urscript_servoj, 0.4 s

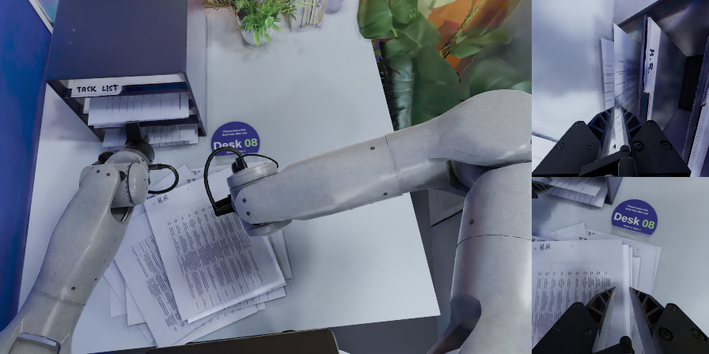R joints -9 -63 -25 -113 137 3 -64, 343 3 87, 32 9 -94, 26 -97 -1, 19. L joints 81 -58 -64 -94 -123 -22 45, 515 216 51, 68 -2 -73, 73 -2 68, 9. Camera 95 -14 853, 35 -4 -93, -10 -99 0
servoj([-0.1541, -1.1066, -0.4349, -1.9705, 2.3949, 0.0606, -1.1109]) # right
rq_move(196) # right
servoj([1.4114, -1.0142, -1.1169, -1.6402, -2.1515, -0.3857, 0.7908]) # left
rq_move(228) # left

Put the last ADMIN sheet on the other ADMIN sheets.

servoj([-0.1686, -1.0969, -0.4615, -2.0192, 2.3515, 0.0235, -1.1204]) # right
rq_move(192) # right
servoj([1.3815, -1.0405, -1.1066, -1.5857, -2.1435, -0.3704, 0.7595]) # left
rq_move(255) # left
